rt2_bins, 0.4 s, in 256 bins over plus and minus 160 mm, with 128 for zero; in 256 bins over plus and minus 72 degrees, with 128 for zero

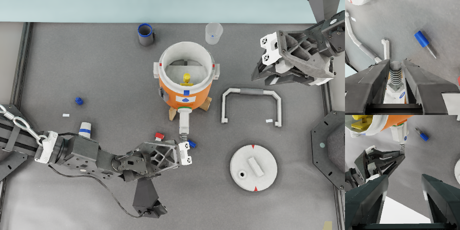R 88 -176 277, -5 56 -83, 0 -83 -56, 33. L -20 -32 86, 29 -67 -69, 3 72 -69, 11. Camera -145 -12 810, 28 1 -96, 2 -100 0

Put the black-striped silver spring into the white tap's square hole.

0 128 128 128 128 128 128 123 130 127 128 128 128 128 255
